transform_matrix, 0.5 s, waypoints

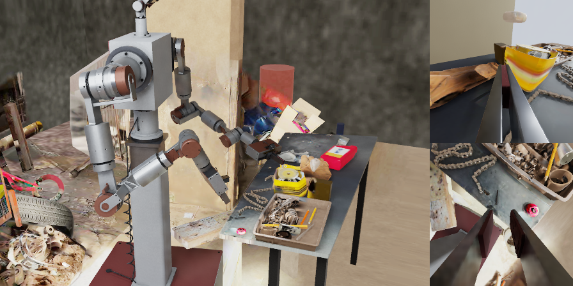R 364 -222 105, 42 23 -88, 49 -87 1, 21. L 564 204 97, 73 -65 -21, -67 -75 0, 0. Base. Camera 573 -1791 908, -15 93 -34, 99 16 0
right matrix: 0.765 0.488 0.420 0.364 0.431 -0.873 0.229 -0.222 0.478 0.006 -0.878 0.105; gripper: 0.021
left matrix: 0.158 -0.666 0.729 0.564 -0.140 -0.746 -0.651 0.204 0.978 0.001 -0.211 0.097; gripper: 0.000
base: 0.000 0.000 0.000

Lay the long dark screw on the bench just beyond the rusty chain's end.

right matrix: 0.768 0.487 0.416 0.359 0.430 -0.873 0.228 -0.227 0.474 0.004 -0.881 0.108; gripper: 0.020
left matrix: 0.158 -0.667 0.728 0.564 -0.140 -0.745 -0.652 0.204 0.977 0.001 -0.211 0.097
